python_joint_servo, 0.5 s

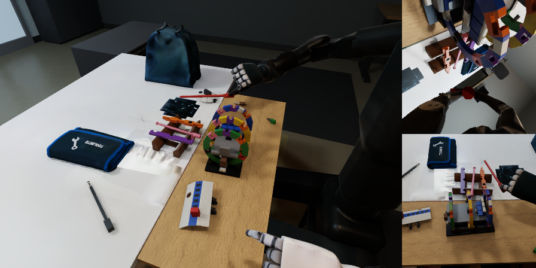R joints -49 -49 62 1 -66 -4 -37, 476 -80 167, 71 54 -45, -21 77 60, 14, tips 9 94 175, 10 130 186, -6 89 119, -24 94 123, -44 99 121. L joints 29 37 13 -35 25 7 15, 298 367 146, 79 -36 -49, 61 40 69, 30, tips -13 100 176, -12 154 180, 3 103 116, 23 104 115, 41 111 118. Camera 312 608 570, 28 -72 -63, -93 -36 0
right.servo_j([-0.855, -0.858, 1.082, 0.016, -1.145, -0.068, -0.638])
right.gripper.move(0.014)
right.move_thumb(0.009, 0.094, 0.175)
right.move_index(0.010, 0.130, 0.186)
right.move_middle(-0.006, 0.089, 0.119)
right.move_ring(-0.024, 0.094, 0.123)
right.move_little(-0.044, 0.099, 0.121)
left.servo_j([0.506, 0.638, 0.235, -0.602, 0.428, 0.115, 0.262])
left.gripper.move(0.030)
left.move_thumb(-0.013, 0.100, 0.176)
left.move_index(-0.012, 0.154, 0.180)
left.move_middle(0.003, 0.103, 0.116)
left.move_ring(0.023, 0.104, 0.115)
left.move_little(0.041, 0.111, 0.118)

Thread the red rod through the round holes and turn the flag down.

right.servo_j([-0.773, -0.837, 1.066, -0.083, -1.092, -0.071, -0.770])
right.gripper.move(0.000)
right.move_index(0.010, 0.129, 0.186)
left.gripper.move(0.035)
left.move_index(-0.012, 0.153, 0.180)
